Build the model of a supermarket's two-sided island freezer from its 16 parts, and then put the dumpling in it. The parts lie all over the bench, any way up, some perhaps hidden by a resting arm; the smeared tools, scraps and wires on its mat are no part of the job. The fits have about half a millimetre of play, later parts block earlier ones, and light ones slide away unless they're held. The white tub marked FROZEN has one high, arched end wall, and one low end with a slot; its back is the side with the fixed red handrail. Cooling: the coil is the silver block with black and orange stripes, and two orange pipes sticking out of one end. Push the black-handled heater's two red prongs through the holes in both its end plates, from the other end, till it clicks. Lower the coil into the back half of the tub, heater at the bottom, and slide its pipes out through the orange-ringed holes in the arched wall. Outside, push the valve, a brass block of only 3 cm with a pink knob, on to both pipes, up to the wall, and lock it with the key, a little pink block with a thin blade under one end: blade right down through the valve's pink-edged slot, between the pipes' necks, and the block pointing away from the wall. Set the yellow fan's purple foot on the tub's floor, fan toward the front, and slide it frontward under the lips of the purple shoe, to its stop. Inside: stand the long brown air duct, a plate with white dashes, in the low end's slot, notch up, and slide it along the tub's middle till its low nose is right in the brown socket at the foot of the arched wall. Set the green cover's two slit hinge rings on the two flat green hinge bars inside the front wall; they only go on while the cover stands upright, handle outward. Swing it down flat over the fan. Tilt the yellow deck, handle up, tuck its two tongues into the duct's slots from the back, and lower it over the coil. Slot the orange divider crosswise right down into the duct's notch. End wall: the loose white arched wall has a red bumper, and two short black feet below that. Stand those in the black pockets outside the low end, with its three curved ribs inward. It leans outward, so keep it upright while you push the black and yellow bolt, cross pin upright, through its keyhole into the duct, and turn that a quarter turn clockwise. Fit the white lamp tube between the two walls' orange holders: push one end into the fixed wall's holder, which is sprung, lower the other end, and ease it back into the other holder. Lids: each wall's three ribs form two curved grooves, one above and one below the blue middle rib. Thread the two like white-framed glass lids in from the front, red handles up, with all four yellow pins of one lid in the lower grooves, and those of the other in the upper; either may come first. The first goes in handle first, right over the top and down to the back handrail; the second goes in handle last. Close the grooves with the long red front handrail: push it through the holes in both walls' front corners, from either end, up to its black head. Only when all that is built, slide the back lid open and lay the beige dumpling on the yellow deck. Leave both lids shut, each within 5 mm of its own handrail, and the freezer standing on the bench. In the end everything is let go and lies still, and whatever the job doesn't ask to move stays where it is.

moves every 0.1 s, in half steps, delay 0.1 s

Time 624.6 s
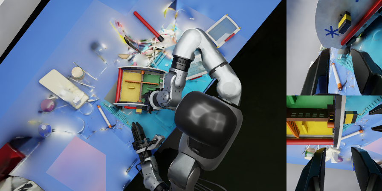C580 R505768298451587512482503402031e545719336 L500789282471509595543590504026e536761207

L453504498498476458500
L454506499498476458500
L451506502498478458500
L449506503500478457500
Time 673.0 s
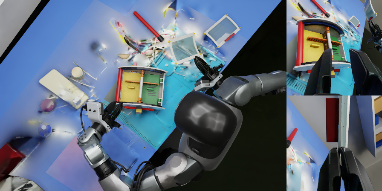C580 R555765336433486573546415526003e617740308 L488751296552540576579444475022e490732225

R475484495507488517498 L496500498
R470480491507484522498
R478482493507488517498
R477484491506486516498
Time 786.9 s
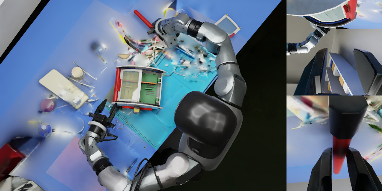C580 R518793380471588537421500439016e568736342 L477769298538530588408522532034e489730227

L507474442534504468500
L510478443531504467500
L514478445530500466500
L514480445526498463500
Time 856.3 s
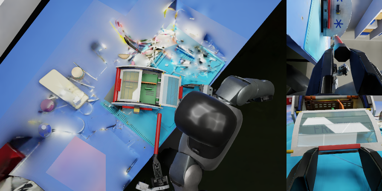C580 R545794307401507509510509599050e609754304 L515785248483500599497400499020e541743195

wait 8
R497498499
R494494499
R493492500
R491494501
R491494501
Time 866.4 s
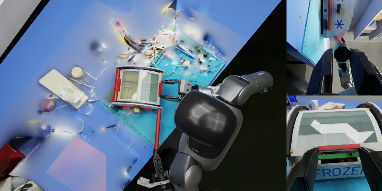C580 R525784309401515508510510599050e608752311 L516786252482498598497400497020e542746196

L501498512
L501498512
L501500512
L502502511
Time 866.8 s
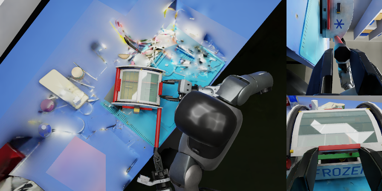C580 R525784309402515508510510599050e608752311 L516785254482498598497400497020e543746196

L502502511
L500500507
L501500504
hold
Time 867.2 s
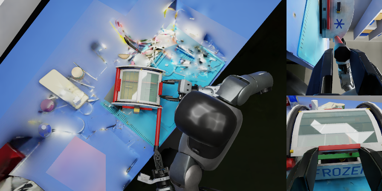C580 R525784309402515508510510599050e608752311 L516785256482498598497400497020e543747197

hold
hold
L502498513
L502494525
L503494534
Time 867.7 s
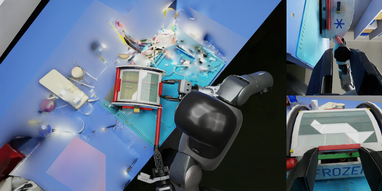C580 R525784309402515508510510599050e608752311 L516785257482498598498400498020e543747197

L504496536
L504496536
L503496537
L504496538503500501490
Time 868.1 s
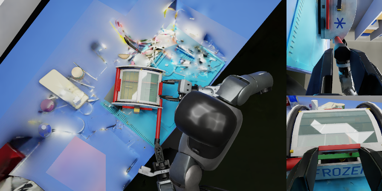C580 R525784309402515508510510599050e608752311 L517785263482499598498400498020e545749198

L504496538
L506496537
L506496537
L506496537
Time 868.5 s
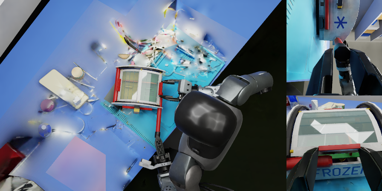C580 R525784309402515508510510599050e608752311 L518785269482498598498400498020e546752200

L506496537
L506496537503502498490
L506494537
L507494539
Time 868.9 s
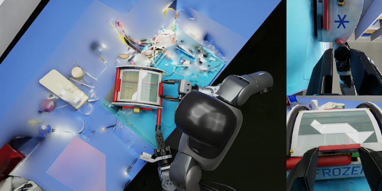C580 R525784309402515508510510599050e608752311 L518785276482498598497400497020e547755203

L507494539
L506494537
L504494531
L503494527
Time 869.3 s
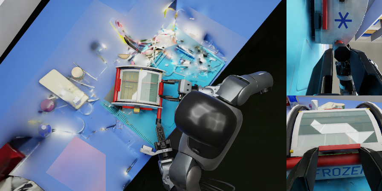C580 R525784309402515508510510599050e608752311 L519785282482498598497400497020e547757205

L504494517
L503494515
L502494518
L502494521
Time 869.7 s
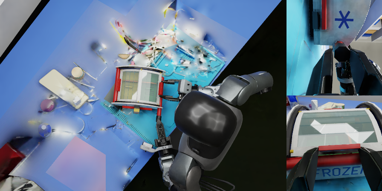C580 R525784309402515508510510599050e608752311 L519785284482498598497400497020e548759207

L502494521
L501494516
L501494512
L502494506
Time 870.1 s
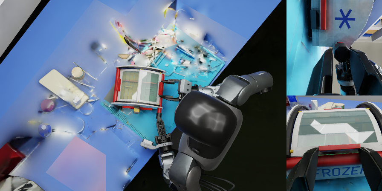C580 R525784309402515508510510599050e608752311 L519785287482498598497400497020e548760208

L501494504
L501494504
L501494504
L501494504
L501494504
L499492506
L499494503
L499494503
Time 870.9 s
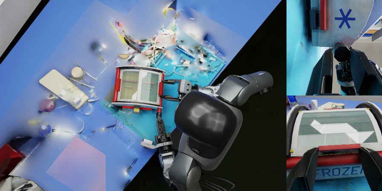C580 R525784309402515508510510599050e608752311 L519785287482498598497400498020e548760208

L499494503
L499494503
L499494503
L499494503
L499496503
L500496500
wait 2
L501502502
L503504505500500500490
L503506505
L504506502
L503504501
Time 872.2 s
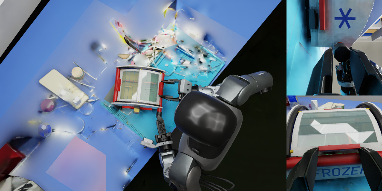C580 R525784309402515508510510599050e608752311 L520785288482498598498400497020e548760209

L502504499
L502504499
L503504501
L503504501
L502504499
L502504499
L502504499
L503504501
hold
L502504499
L502504499
L503504501
hold
L502504499
L502504499
L502504499
hold
L503504501
L503504501
L502504499
L502504499
L502504499
L503504501
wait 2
L502506499
L503508498
L504506499
L503504501
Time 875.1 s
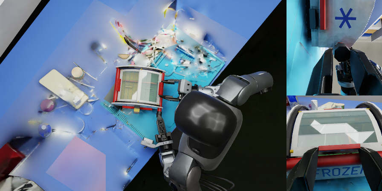C580 R525784309402515508510510599050e608752311 L520785288482497598498400497020e548761209

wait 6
L502504499496500498490
L502504499
L502504499
L502504499
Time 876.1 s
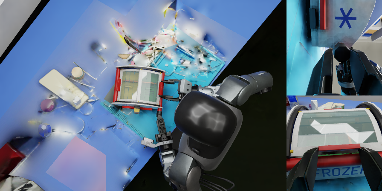C580 R525784309402515508510510599050e608752311 L520785288482498598497400497020e548761209

L503504498
L503504498
L502504496
L502504496
L502504496
L503504498
L503506498
L502506499
L501504497
L501504497
L502504499
L502504499
L502504499
L502504499
L502504499
L501504497
L502504499
L501504497
L501504497
L502504499
L501504497
L501504502
L502504506
L502504511
L503504512
L503504512
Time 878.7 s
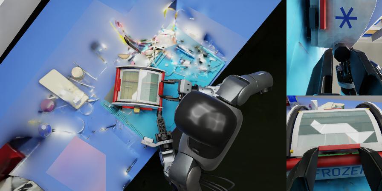C580 R525784309402515508510510599050e608752311 L520785289482498598497400497020e548761210

L502502511
L502504511
L503504512
L503504512
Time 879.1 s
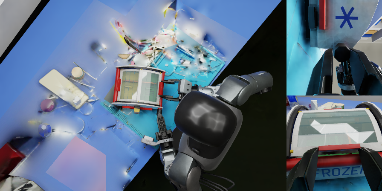C580 R525784309402515508510510599050e608752311 L520785290481498598497400497020e548762211

L504504509
L502504503
L503504501
L503504501
L502504503
L502504503
L501504502
L503504501
L502504503
L502504503
L501504502
L503504501
L502504503
L502502503
L503504505500500500490
L504504507
L504504507
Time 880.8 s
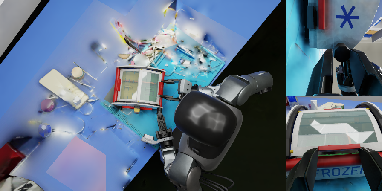C580 R525784309402515508510510599050e608752311 L520785291481498598497400497020e549762211

L503504505
L503504505
L503504505
L503504505
L503504505
L503504505
L503504505
L503504505
L503504505
L503504505
L503504505
L503504505
L501502502
L500498500
L500500500500500500523
L498498501500500500523
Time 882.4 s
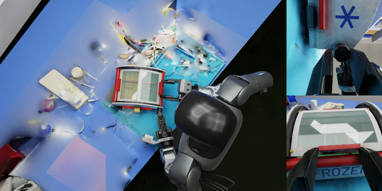C580 R525784309402515508510510599050e608752311 L520785292481498598497400497020e549762211

L498498501503500501517
L498496501
L498494501
L498494501
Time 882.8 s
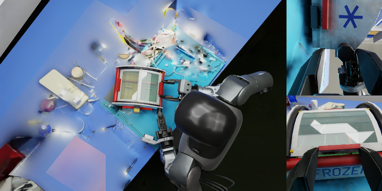C580 R525784309402515508510510599050e608752311 L520786291481499598497400499041e549762211

L499492503
L502492492
L502494482
L502492477
L500492486
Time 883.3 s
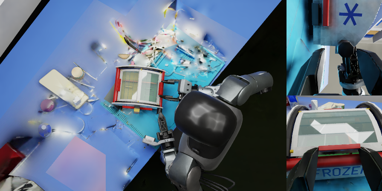C580 R525784309402515508510510599050e608752311 L521786290481499598496400498041e549761210

L499492488
L499492488
L501492483
L501492483
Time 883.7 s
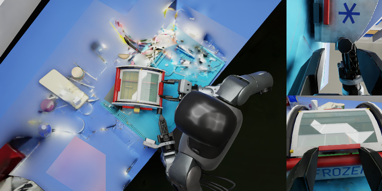C580 R525784309402515508510510599050e608752311 L522786287481499598496400498041e549760209

L500492486
L499492491
L499492496
L499492498
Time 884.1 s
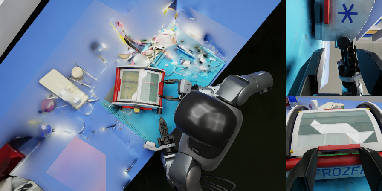C580 R525784309402515508510510599050e608752311 L522786285481499598497400498041e550759208

L499494498
L499494498
L499494498
L499494498
L499494498
L499494498
L499494498
L499494498
L500496500
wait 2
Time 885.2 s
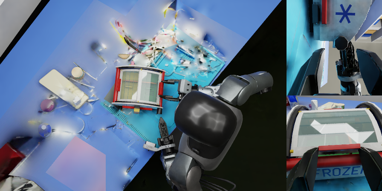C580 R525784309402515508510510599050e608752311 L522785285481498598497400497041e549759207

hold
R500500500500500500508
hold
hold
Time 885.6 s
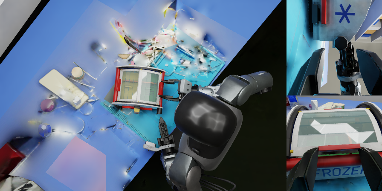C580 R525784309402515508510510599050e608752311 L522785285481497598497400497041e549759207

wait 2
R503502501
R504504499
R506506501
R507506500
R504506499
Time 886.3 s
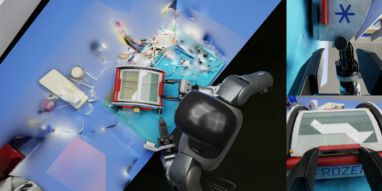C580 R525784309401515508510510599050e608752311 L522785285481497598497400497041e549759207

R504504499
R504504499
R503504498
R503504498
R504504499
R503504498
R503504498
R504504499
R503504498
R503504498
R503504498
R503504498
R502502499
R498500501
R498500501500500500523
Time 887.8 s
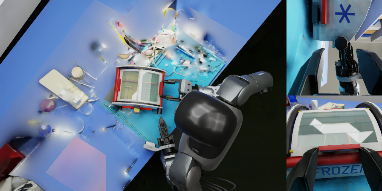C580 R525784309401515508509509599050e608752311 L522785285481497598497400497041e549759207

R500500500500500500523
R501502502500500500513
hold
R501504502
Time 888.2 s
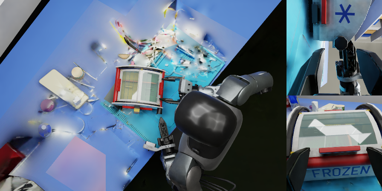C580 R525784309401514508509510599072e608752311 L522785285481497598497400497041e549759207

R501504502
R501504502
R506502501
R512500499
R513500498
R512498497
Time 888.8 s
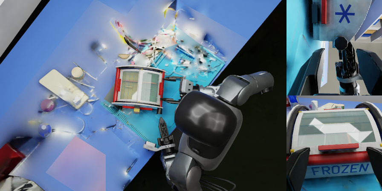C580 R526784309401514508509510599072e609752311 L522785285481497598497400497041e549759207

R511498498
R512498499
R509498499
R509498499
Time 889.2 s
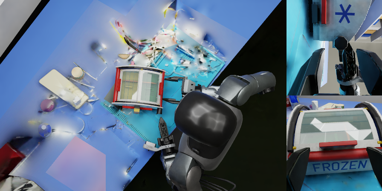C580 R528784309401514508509510599072e610751311 L522785285481497598497400497041e549759207

R509498499
R511498498
R511498498
R511498498
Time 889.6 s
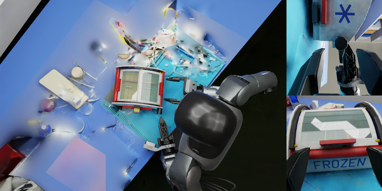C580 R530783309401514508509510599072e610750311 L522785285481497598497400497041e549759207

R511498498
R511500498
R511500498
R509500499
